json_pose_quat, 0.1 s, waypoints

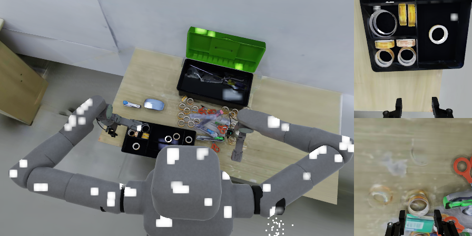R 305 -242 42, 0 1 -100, 19 98 1, 45. L 324 341 106, 0 -1 -100, -98 19 0, 47. Camera -9 24 1211, 33 2 -94, 1 -100 -2
{"right": {"position": [0.305, -0.242, 0.042], "rotation": [0.001, 0.096, 0.995, 0.004], "gripper": 0.045}, "left": {"position": [0.324, 0.341, 0.106], "rotation": [0.002, 0.636, -0.772, 0.003], "gripper": 0.047}}

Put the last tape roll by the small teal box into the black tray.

{"right": {"position": [0.306, -0.242, 0.042], "rotation": [0.002, 0.101, 0.995, 0.009], "gripper": 0.046}, "left": {"position": [0.332, 0.352, 0.108], "rotation": [-0.001, 0.637, -0.771, 0.003], "gripper": 0.048}}
